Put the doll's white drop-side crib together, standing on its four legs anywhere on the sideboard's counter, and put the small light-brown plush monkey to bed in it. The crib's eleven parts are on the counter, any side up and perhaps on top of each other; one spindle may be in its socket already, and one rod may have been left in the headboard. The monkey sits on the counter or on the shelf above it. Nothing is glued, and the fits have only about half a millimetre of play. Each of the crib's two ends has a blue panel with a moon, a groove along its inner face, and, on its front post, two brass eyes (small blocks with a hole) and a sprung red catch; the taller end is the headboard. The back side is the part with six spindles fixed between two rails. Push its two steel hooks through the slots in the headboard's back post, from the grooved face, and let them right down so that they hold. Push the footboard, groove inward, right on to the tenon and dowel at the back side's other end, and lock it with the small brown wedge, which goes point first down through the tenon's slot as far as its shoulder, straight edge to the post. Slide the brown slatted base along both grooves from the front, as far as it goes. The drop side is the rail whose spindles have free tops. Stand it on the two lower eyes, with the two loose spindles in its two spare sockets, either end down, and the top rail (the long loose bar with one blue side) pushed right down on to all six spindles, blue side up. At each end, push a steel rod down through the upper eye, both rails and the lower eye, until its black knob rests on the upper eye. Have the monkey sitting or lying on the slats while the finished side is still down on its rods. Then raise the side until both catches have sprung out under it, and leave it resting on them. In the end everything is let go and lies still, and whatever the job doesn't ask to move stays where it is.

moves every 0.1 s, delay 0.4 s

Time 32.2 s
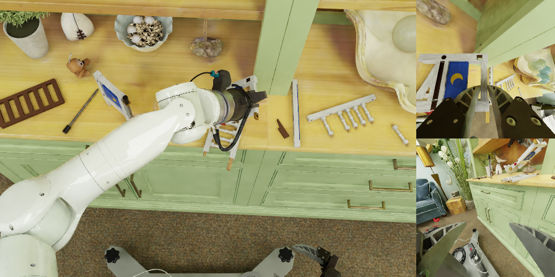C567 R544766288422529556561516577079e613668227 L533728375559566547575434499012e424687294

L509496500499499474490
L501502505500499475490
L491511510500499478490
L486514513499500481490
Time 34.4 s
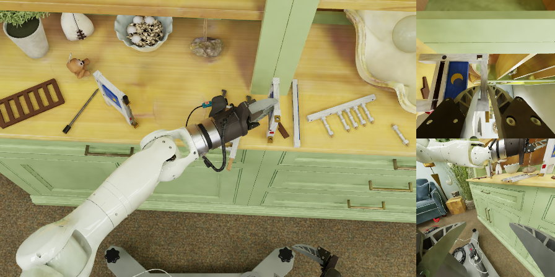C567 R544766288422529556561516577079e613668227 L541727374589501545502400500012e428706281

L499507500
L500506501
L501505500
L501506499
L501505499
L501502499
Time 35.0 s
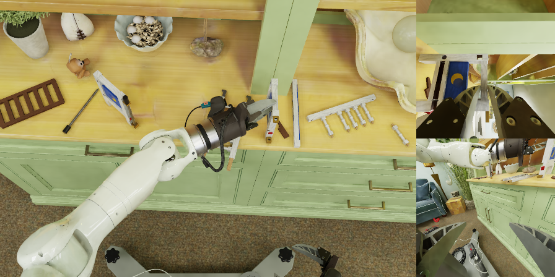C567 R544766288422529556561516577079e613668227 L541729374590501544502400499012e428706281

L501501499
L501502499
L501502499
L501501499
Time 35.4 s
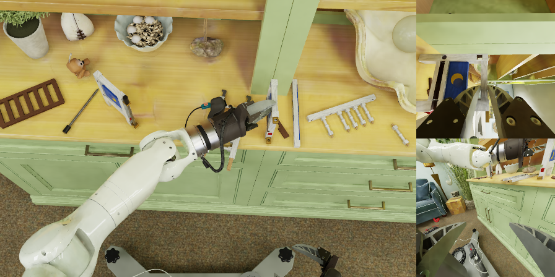C567 R544766288422529556561516577079e613668227 L541730374590501544502400499012e429706282

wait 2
R497499506501497497471 L500501499499500500514
R495498512503495493471 L500501499499500500513
R491494525506491488483 L500500500500500500510
R488493530507488485500
R486489538509486483500 L492500496
R485489539509485482500 L484500492
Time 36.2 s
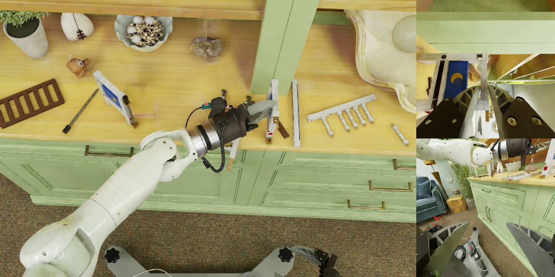C567 R543766290422532553559512579053e613666229 L541730374590501544502400500023e429706281

R484487541510485481500 L478500490499498500500
R484488541510485481500 L475499490499496500500
R482487541509485482500 L476496485500491500500
R483487542510485482500 L475495482500486501500
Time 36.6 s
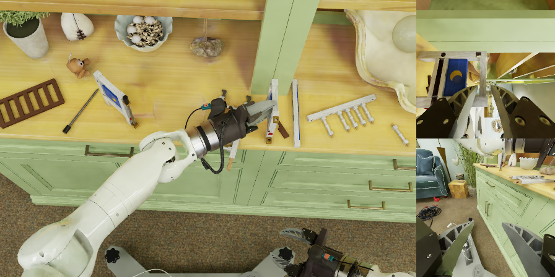C567 R539765302423548541543491590051e613664232 L539730372590501543501400499023e426707279

R482485543510485482500 L465494479499485500500
R482486543510485482500 L452494483500483499500
R481486543510485483500 L441497490500482500500
R483488542509486482500 L440498491499484500500
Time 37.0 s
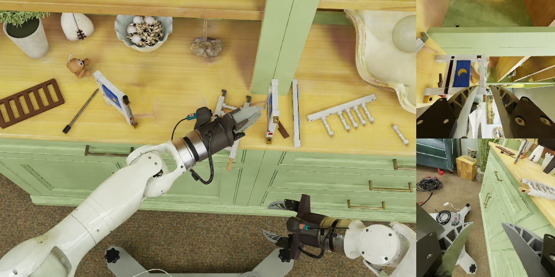C567 R533763317431566531516472595051e611673234 L530728367584502555502400500023e415709271

R483489542509485481500 L437497497499485500500
R482489541509485482500 L437498499500486501500
R483490540509485482500 L437498502500486501500
R484491539508485481500 L437498504500486500500
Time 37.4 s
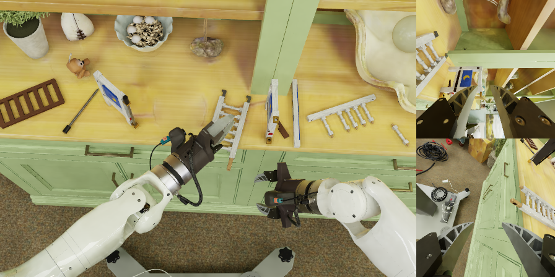C567 R528760333446580526485461591051e604688244 L509726363568501573501400500023e401709257

R483491539508485481500 L437498506500486500500
R483491539508485481500 L438500507500486501500e480481487
R485492537508485481500 L439500509500486501500e484483490
R486492535508486482500 L440500511500486501500
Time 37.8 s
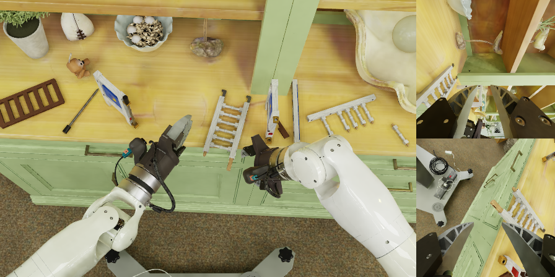C567 R523757349465590526455459579051e593694263 L484725364552501586501400501023e391704247

R487492535507486481500e470478537 L443500514500485500500
R486492536507486481500e468475535 L448501515500485500500
R488491539508485480500 L456503518500485500500
R487493538508485480500 L461504520500484500500
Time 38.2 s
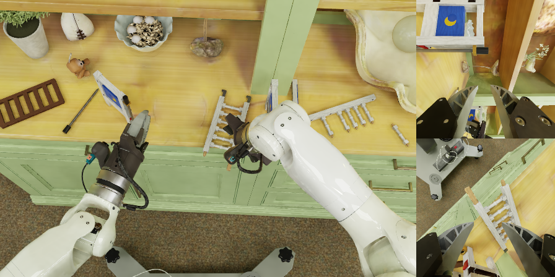C567 R517754364484594531429467562051e580691280 L459725368533501594501400501023e386699242

R488493532507488483500 L476503518500487500500
R490494527506490486500 L488502517501490500500
R494496520504492490500e480484511 L495501513501493499500
R495497515503494492500e485485509 L498503510500494499500
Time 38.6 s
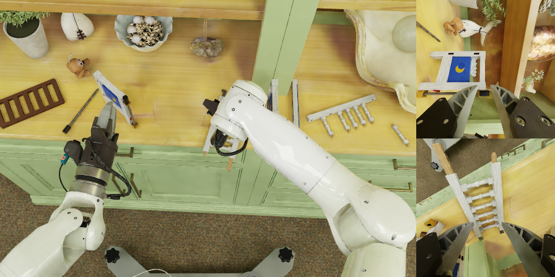C567 R512751379503592540411485542051e567684292 L440726375511502599501400502023e386700242

R499496512502496494500 L499501505500497500500
R498498509502497496500 L501500502
R500498506501499497500
hold
